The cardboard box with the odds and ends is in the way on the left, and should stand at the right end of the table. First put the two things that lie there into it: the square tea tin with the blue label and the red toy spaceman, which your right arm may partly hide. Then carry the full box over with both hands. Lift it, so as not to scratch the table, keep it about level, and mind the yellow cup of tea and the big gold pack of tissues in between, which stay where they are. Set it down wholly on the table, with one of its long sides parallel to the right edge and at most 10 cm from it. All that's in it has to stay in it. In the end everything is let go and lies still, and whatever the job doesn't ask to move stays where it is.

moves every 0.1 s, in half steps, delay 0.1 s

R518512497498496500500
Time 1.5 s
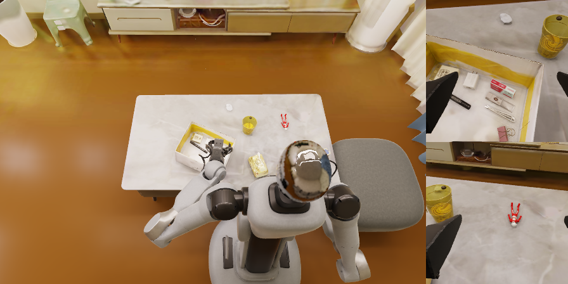C563 R617835422486527595599499514099e642808261 L509836427511557582599497489098e444800295

R538524494496492500500
R558538493494492496500
R563542491494492496500
R565542491494492498494
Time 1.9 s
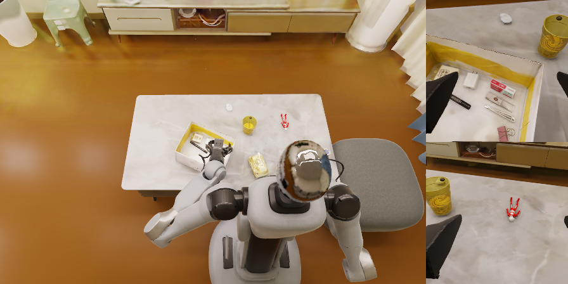C563 R624839421481530594598499520099e648805261 L509836427511557582599497489098e444800295

R567544492492492498494
R567544492492492498493e550478511
R565542489494490498500
R565544489494490496500
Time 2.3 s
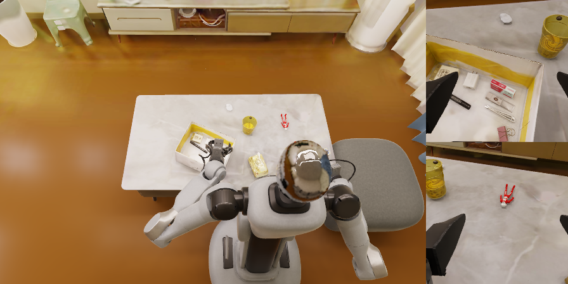C563 R636847419474533591596500527092e657802263 L509836427511557582599497489098e444800295

R567544490492492496500
R567542492492492498500
R567540492494490498500
R567542492494492498493
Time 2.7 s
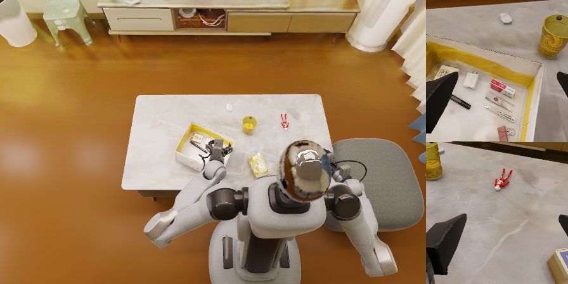C563 R647855417468538587594500535091e665798266 L509836427511557582599497489098e444800295

R567542492494492498493
R564540493494490498493
R568542494492492498500
R568542494492492498500
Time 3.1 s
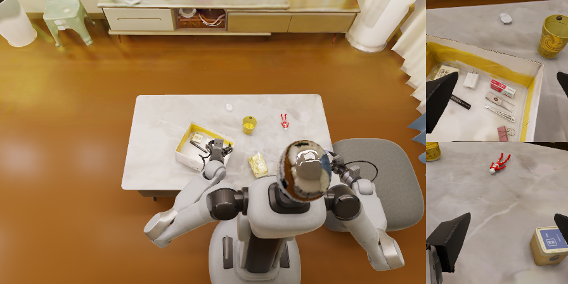C563 R659863415461542582591500542083e672797272 L509836427511557582599497489098e444800295

R563538491494492498500
R540526494
R532524496496496500500
R530522496496494500500
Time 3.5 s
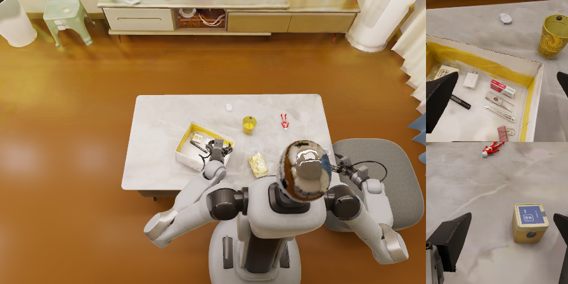C563 R669869414458545579588501547082e677796277 L509836427511557582599497489098e444800295

R538522498496496498500
R526520495
R520514497498498500494
R516512497498496500494
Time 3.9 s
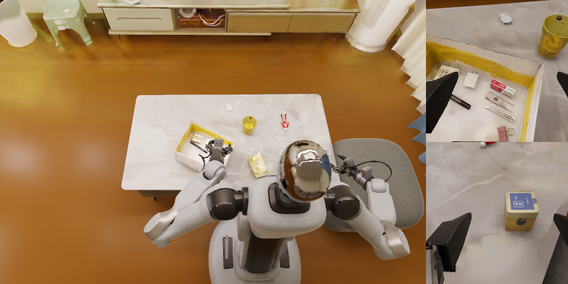C563 R675873413456547576587501550082e679796281 L509836427511557582599497489098e444800295

R516510499
R514510499
R512510497498498500500
R512508499
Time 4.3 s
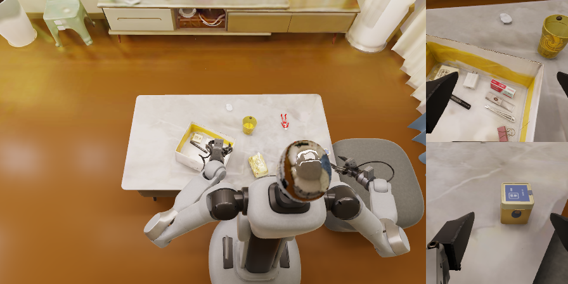C563 R678875412455548575586501551077e680796283 L509836427511557582599497489098e444800295

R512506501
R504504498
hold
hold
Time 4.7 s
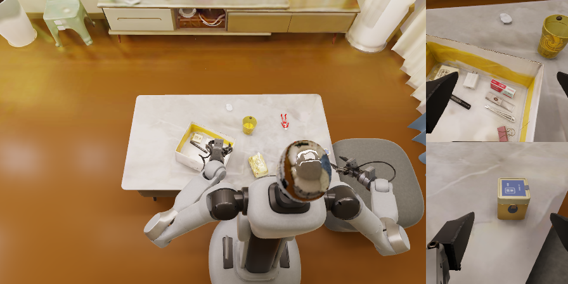C563 R679876412454548575586501552077e681797285 L509836427511557582599497489098e443800295

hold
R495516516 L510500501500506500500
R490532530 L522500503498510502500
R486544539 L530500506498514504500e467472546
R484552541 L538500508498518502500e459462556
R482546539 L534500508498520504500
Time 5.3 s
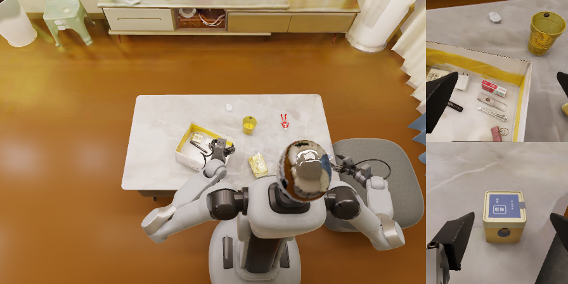C563 R677882418454548575585501552077e679801291 L515836428517558579598498480098e440798300

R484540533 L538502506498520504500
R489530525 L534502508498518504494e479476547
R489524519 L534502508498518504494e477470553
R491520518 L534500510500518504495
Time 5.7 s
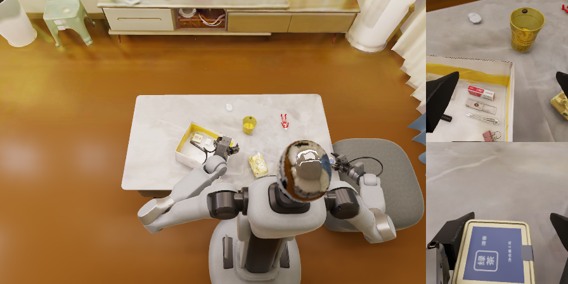C563 R674889424454548575586501552077e677806298 L523836429527560575594500466095e436793309

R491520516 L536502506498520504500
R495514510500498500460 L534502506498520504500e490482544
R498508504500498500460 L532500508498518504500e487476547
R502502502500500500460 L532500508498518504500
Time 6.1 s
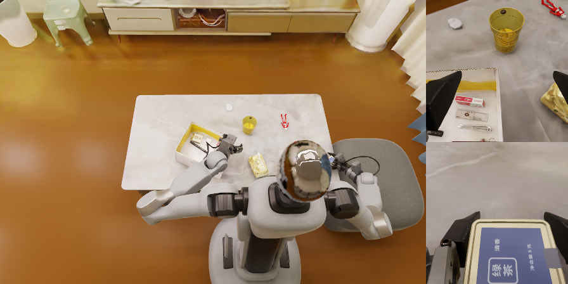C563 R672892427453548574585501552056e676808302 L531836430536562570588502453092e434791317

R500502500498500500460 L534502508498518504500
R500502500498500500460 L534502508498518502495e498488544
R500500500500500500460 L534502508498518502495e493478548
R496478502500500500460 L530500510498518504495
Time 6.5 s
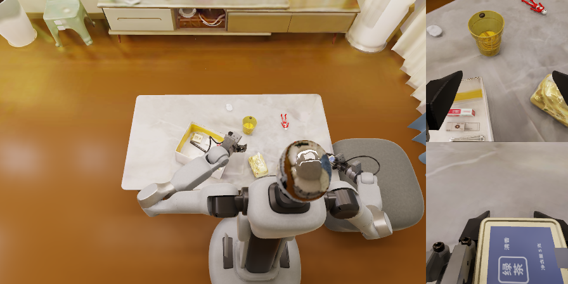C563 R673892427453548574585502552046e676808302 L539837430544564563581502441090e434789326

R492456502 L532502508498520504500
R486434505502494500490 L528502507498516504500
R476428505502488500490 L522502507498512504500e498478542
R476434505502488498490 L522500505498512502500e494468542
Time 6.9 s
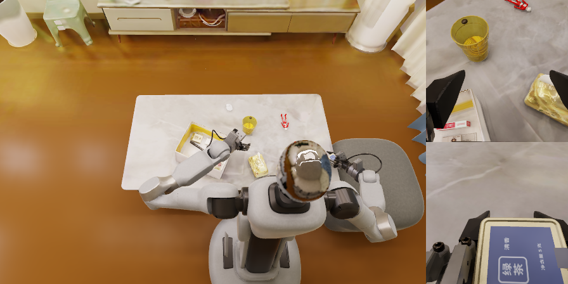C563 R670884427451548573584502554046e678805298 L546837431550566556573503431087e435788333

R470436504502488498490 L516500507500512502500
R466434504500484500490 L520502505500512502500
R464430506500484500490 L522500505498512502500
R460438508502482500490 L526500505498514504500e504474544
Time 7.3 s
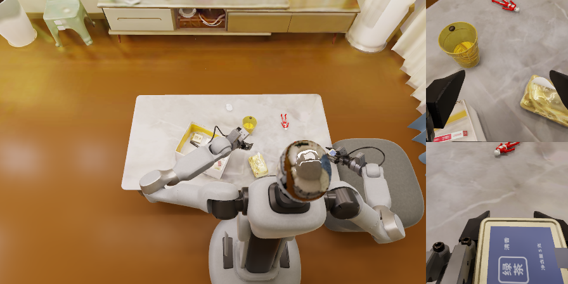C563 R664871427445549568578502562046e683800297 L551837432554567550566503425087e435785340

R446446505502478500490 L528502509498516504500e503466552
R464466506500486500490 L518500507500512502500
R460474508500486500490 L518500509500512502495
R446478505500480500490 L530502506498516502495
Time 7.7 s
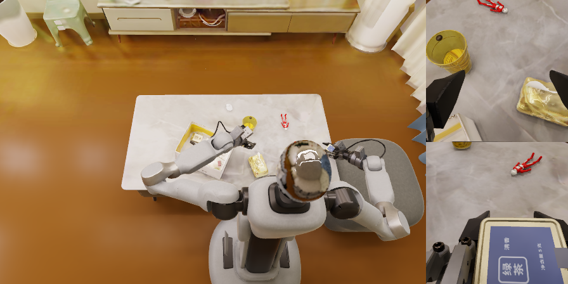C563 R656862428437548561570502571046e686796300 L557837432558569544558503418086e436781348

R434476506502476500490 L534500510498518504495e513472553
R433484508500476500490 L530504508498518504500e513462557
R431492508500474500490 L529500512500518504500
R433494508500476500490 L532502510498518504500
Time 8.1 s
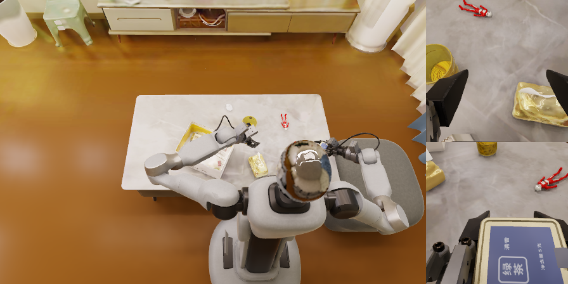C563 R643858428427548549557502582046e686797307 L564837432562570534546503411081e439777357

R433496508500476500490 L532500510498518504500
R433496508500476500490 L529502512498518504500e523462553
R433494510500476500490 L532504510498518504500e525454557
R433496508500476500490 L529502514498518506500
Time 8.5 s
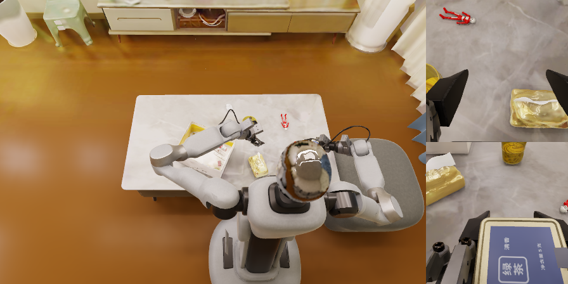C563 R629857429420548535541502591046e685800317 L572838433565572524533502406081e445773367

R433496508502476500490 L532502510498518504494
R433496508502476500490e491502560 L531500512498518504494
R433496510500476500490e493496564 L533502512498518504495e537460548
R438498507498476500490 L533500514500516502500e537454548
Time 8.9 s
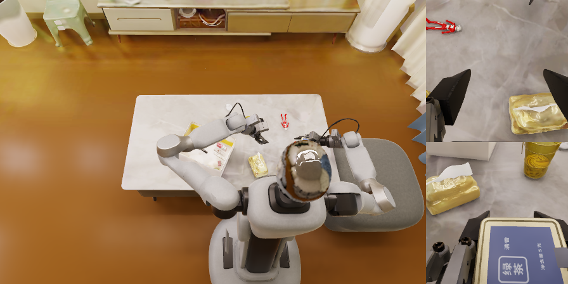C563 R616856431415548521524501597046e682802328 L580838433565575513519500402075e451769376

R462498506500486500490 L515502511500510504500
R468498506500490500490 L512502509498508502500
R468500504500488500490e498488538 L516500507498508502500
R462496506500486500490e502484542 L518500507500508502500e525472523
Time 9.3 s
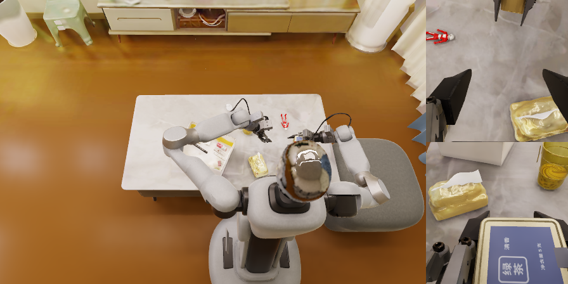C563 R607856431413548511513502599046e679803336 L585838434565575506510500401074e457763383

R476502503500490498490 L514500505500508502500e521468521
R480500503500492500490 L508502506
R482502501500494500490 L506502506500504500500
R484498505500494500490e507482522 L506500502
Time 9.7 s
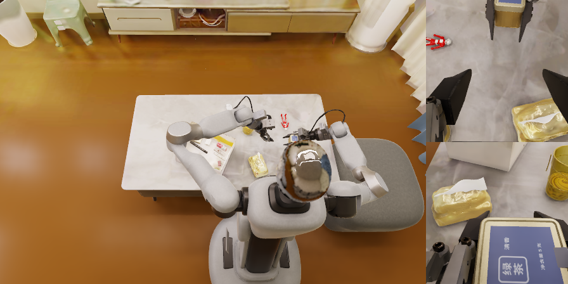C563 R601856432412548505506502600046e679801342 L588838434565576503505499400074e461759386

R486498503e509476524 L506500504500502502500e511474511
R490502501500494498490 L506500502e515470513
R488502499500494500490 L506498506502504502500
R490500503 L502500504
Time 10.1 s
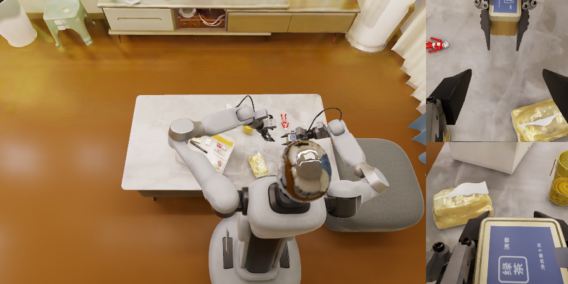C563 R599855432412548501502502600046e679798346 L589838434564577501503499400074e463756388

R496502502e507486510
Re508486508
hold
hold
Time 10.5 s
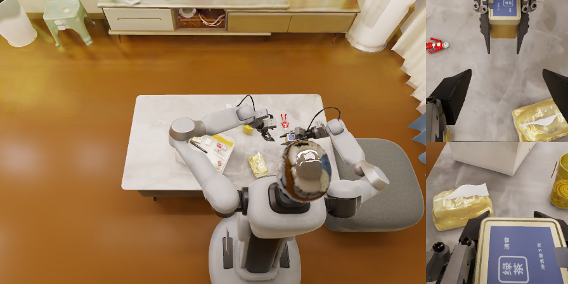C563 R598855432412548500501502600046e679797348 L590838434564577501502499400074e464755389

hold
R488518507 L496502504
R473534513 L494504506
R461548514 L490506507
R461552516 L486508507
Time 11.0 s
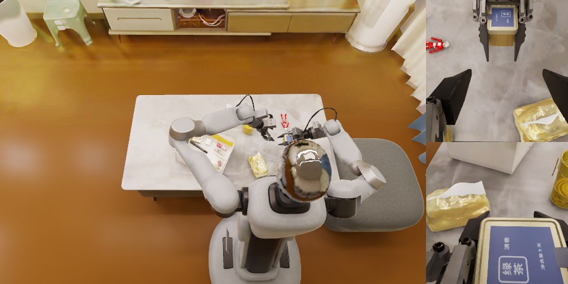C563 R594860434412548500501501600046e676799350 L589839435564577501502499400074e464755389

R459554516e468510532 L482510507
R461554518e468508534 L482512507e496488498
R463556516 L484512507e498488500
R461556516 L481510513
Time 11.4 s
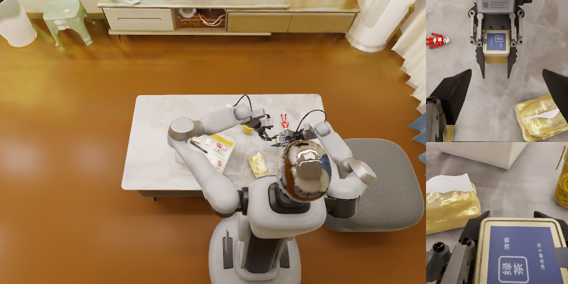C563 R585871437412548500501501600046e669803356 L586840436564577501502499400074e463754388

R461556516 L483508511
R461556516 L481510511
R471552514 L481510509
R481550511 L481512509
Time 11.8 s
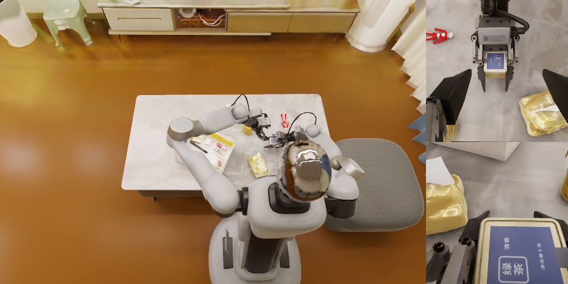C563 R577882440412548500501501600046e659806361 L583842439564577501502500400074e462754388

R494542508 L482514507
R498534504 L482514507
R500528504 L482512507
R500526502 L484512507
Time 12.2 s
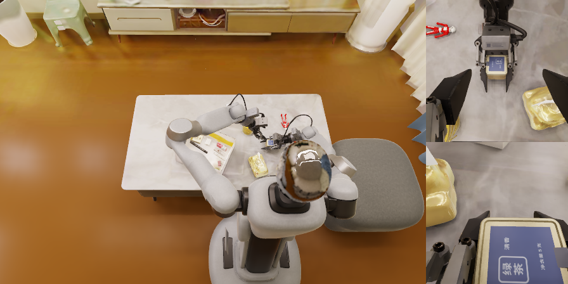C563 R575889441412548500501501600046e653808365 L579844440564577501502500400074e461754387

R502518500500500498533 L486512507
R502508500500500498533 L486510505
R500500502500500500529 L488508505
R500500502500500500511 L490508503
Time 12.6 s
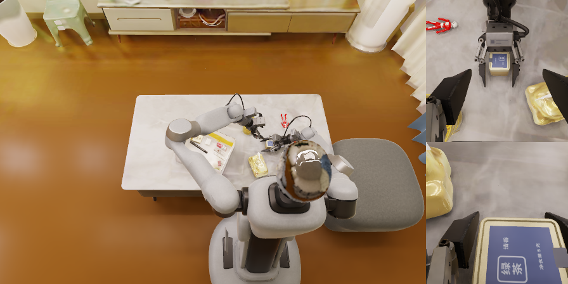C563 R575892441412548500501501600072e651808366 L577845442564577501502500400074e460754387

R514484501 L494512502
R530466500500504500500e547484486 L498514500
R544452502e563478477 L500516498
R544450494500502500500 L502516498
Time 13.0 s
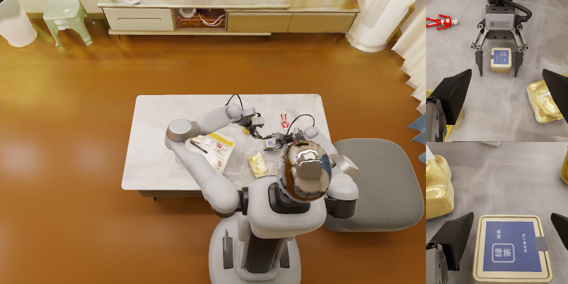C563 R580888442412548502504501600078e656806364 L576847442564577501502499400074e460755387

R530456496500504500500 L500514500
R536458502500510500500 L502516502
R540452506500514500500 L502518502
R532464506500512500500 L502516500
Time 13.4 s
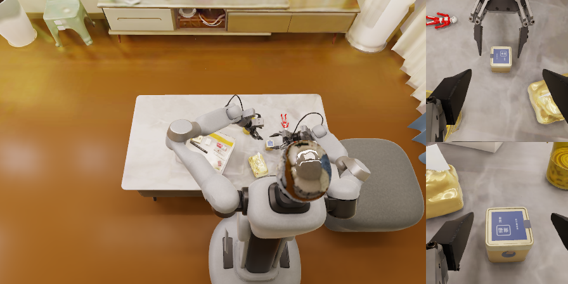C563 R588879442413549507509502600078e667803358 L576850442564577501502499400074e461756387

R525474513500520500500 L500516500
R529480520498530500500 L502520500
R535484520498534500500 L502524500
R527486521500534500500 L502524500
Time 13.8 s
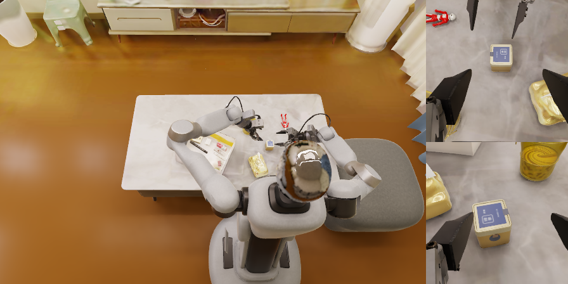C563 R596874447416550523528503596078e675801350 L576853443564577501502499400074e462758387

R525488519500534500500 L502524502
R527486521498534500500 L502524502
R525488521498534498500 L502524502
R523490521500536498500 L502524502
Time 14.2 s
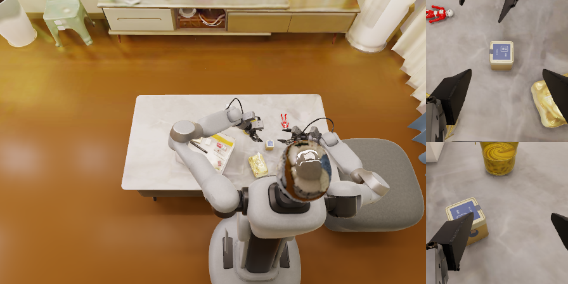C563 R602872453426551544552503585078e680800340 L577857443564577501502499400074e463760388

R521494519500534500500 L502524500
R521496519498534500500 L502524500
R521498521498536500500 L502524500
R519500521498534500500 L502524502
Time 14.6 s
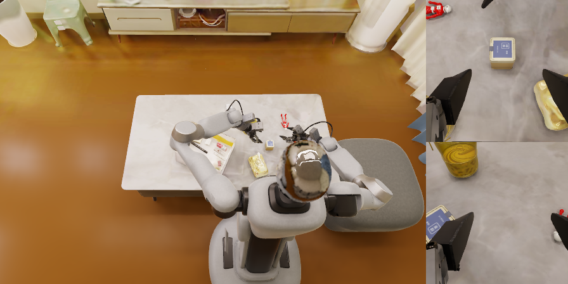C563 R608872458441552562573503568078e681801333 L577861443564577501502499400074e465762388

R515506519498534500500 L502524502
R515506521500536500500 L502524502e504522498
R511510519498536500500 L502524500e504524498
R511512521498534500500 L502522500
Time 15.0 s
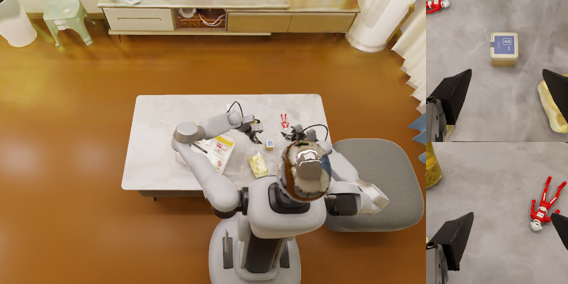C563 R613874463460554574589502546078e678807328 L577866444564577501502500400074e466765389

R513510523500534500500e449546487 L502522500
R513512519498534500500e447546489 L502520500
R505506510498520502500 L502514498
R505502510500516502500 L502512500
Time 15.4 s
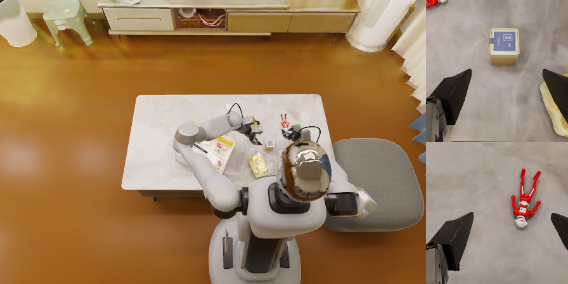C563 R616876468479555581597502524078e668815326 L578869444564577501502499400074e467768389

R515506515500522498500 L502510500
R505512510498520500500 L500510500
R506508506498514500500 L500510500
R512506509498514500500 L502510500
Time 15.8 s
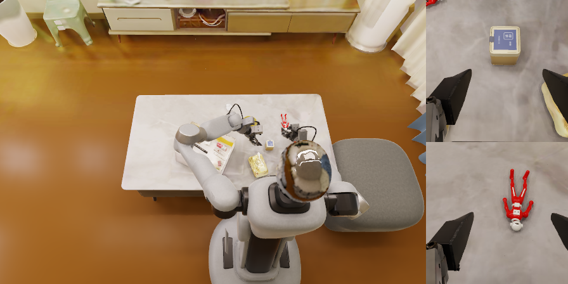C563 R617877470490555583599502511078e662819327 L578871444564577501502499400074e468769389

R511506511500516500500 L502508498
R509506511500516500500 L500508500
R506506508500512500500e489504513 L500508500
R504502506e501498510 L500506498
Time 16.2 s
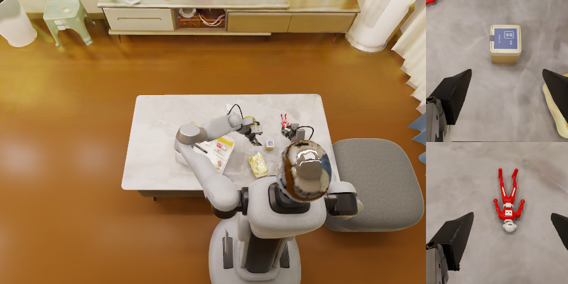C563 R619879472499555583600502500078e658821328 L578872444564577501502499400074e468769389

hold
hold
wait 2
L514516499
L528530499
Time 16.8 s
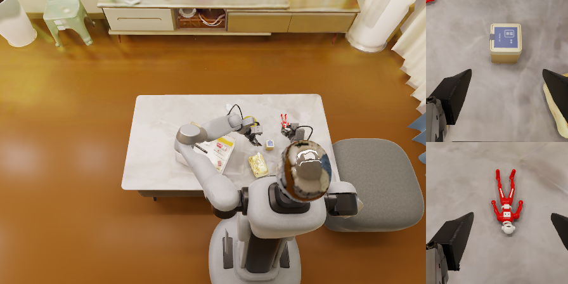C563 R620879473500555583600502499078e658821329 L578873444564577501502499400074e469770389

L538540498
L536544502500502500500
L530540504
L520532503
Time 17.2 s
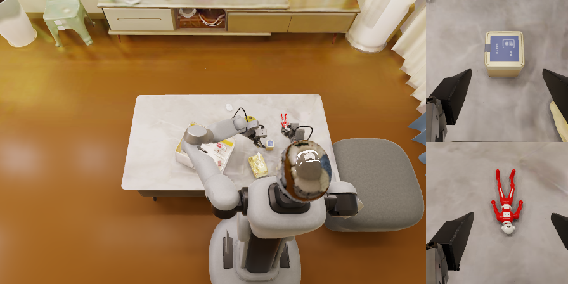C563 R620879473500555583600501499078e658821329 L586880443565576500501499400074e476775391

L514524505
L514520503
L514518503
L514518503
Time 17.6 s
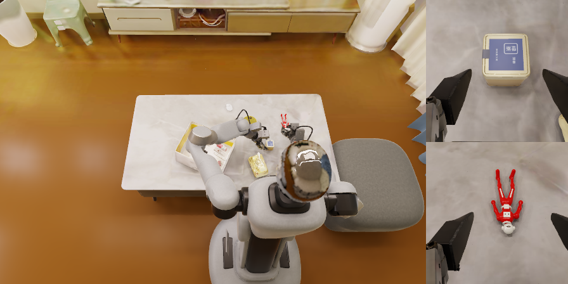C563 R620879473500555583600501499078e658821329 L590885443564577500501499400074e481778392

L508512502500500500460
L502506502500500500460
L498502504500500500460
L500502500500500500460
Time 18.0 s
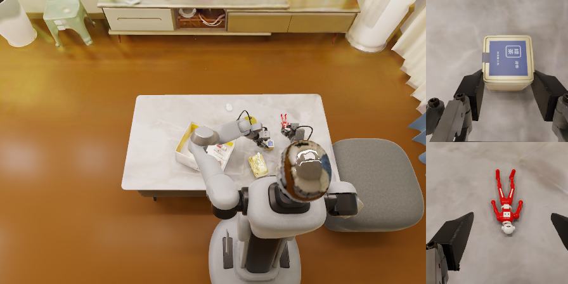C563 R620879473500555583600501499078e658821329 L591887444564576500501499400046e483780392

L500502500500500500460e498508496
L500502500500500500460
L494480498
L488456499
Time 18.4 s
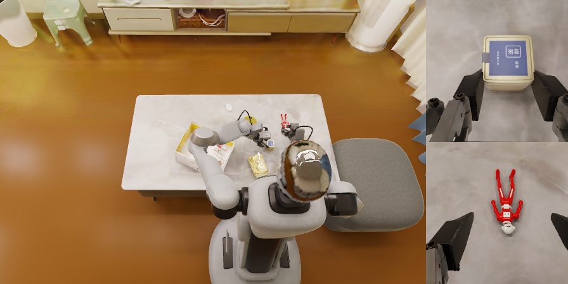C563 R620879473500555583600501499078e658821329 L592887443564576500501500400046e482780392

L478424501500502500490
L470406496
L458400494500506498490
L455400488500508498490
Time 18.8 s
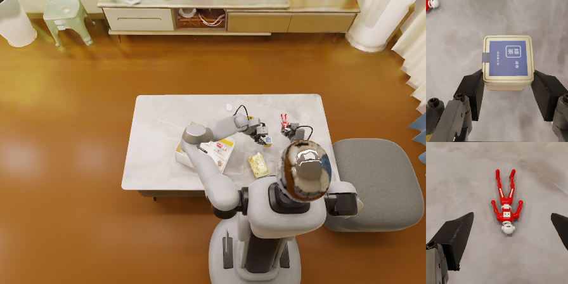C563 R620879473500555583600501499078e658821329 L585872443564577499500499400046e473772391

L448412489500508500490e441460477
L447424487500508500490e445468473
L449446485500506498490
L447458485500508498490
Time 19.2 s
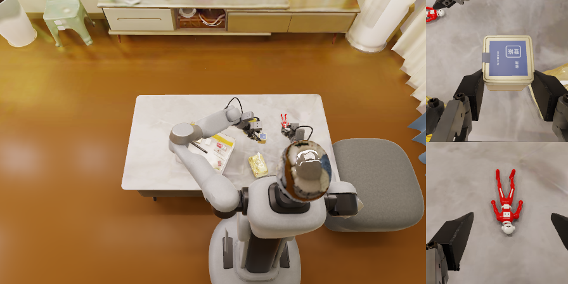C563 R620879473500555583600501499078e658821329 L573856441564577496495499400046e462763386

L445472481500508500490
L441478485500508500490
L441486481500508500490
L439492485500508500490
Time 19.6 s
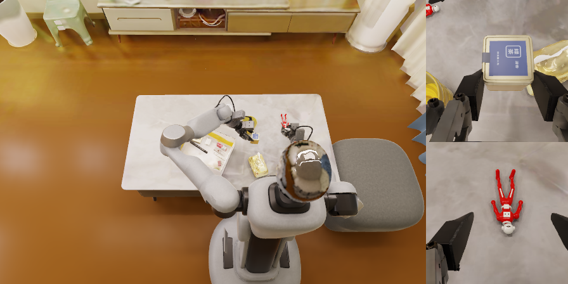C563 R620879473500555583600501499078e658821329 L561851437564576492489499401046e454759381

L439496481500510500490
L437498485500508500490
L435496485500506500490
L435496485500508500490e470502466
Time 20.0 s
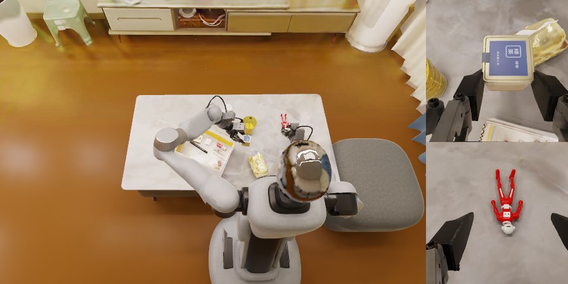C563 R620879473500555583600501499078e658821329 L548851433563576488482499402046e447757375

L435496483500508500490e474504469
L439498485500506500490
L437500485500508500490
L435500485500508500490
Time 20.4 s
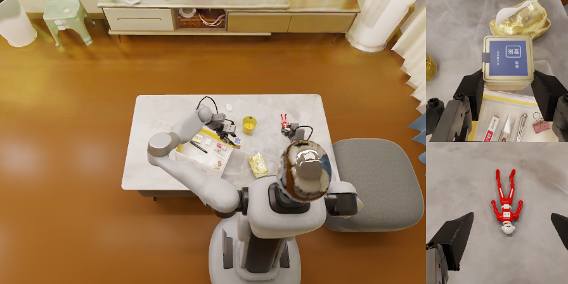C563 R620879473500555583600501499078e658821329 L535851428563576484476499403046e442757369

L433498486500506500490
L433498486500506500490
L435498486502508500490
L435498486502508502490
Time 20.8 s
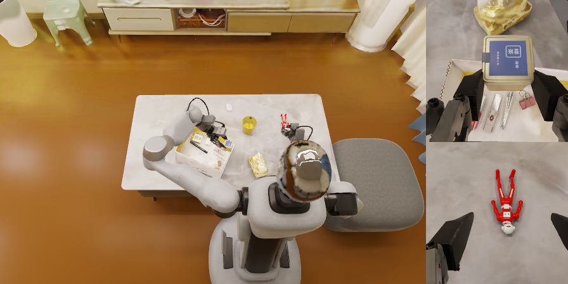C563 R620879473500555583600501499078e658821329 L522851424562576480470499405046e438756364

L435498486500506502490
L437498487500506500490
L458498494
L466498496500502500490
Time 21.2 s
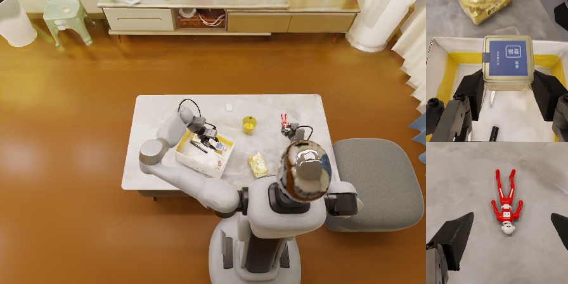C563 R620879473500555583600501499078e658821329 L510851421560576477465499406046e436755360

L466498492500504500490
L462498494500504500490
L470498494
L476498497
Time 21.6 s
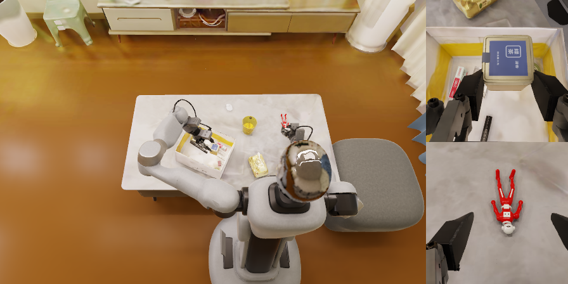C563 R620879473500555583600501499078e658821329 L504850419560576475462499407046e435755358

L480500495500502500490
L484500497e500486504
L484498497e502484504
L484496501
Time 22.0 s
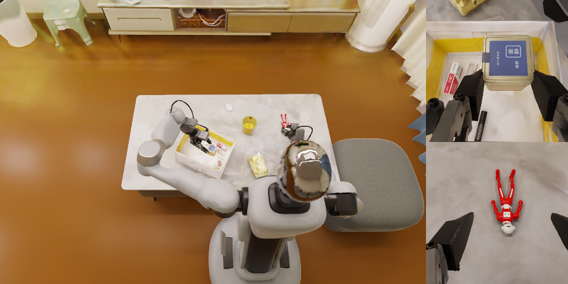C563 R620879473500555583600501499078e658821329 L500851417559576474461499408046e434754357

L484496501500502500490
L488498499
L494498502
hold
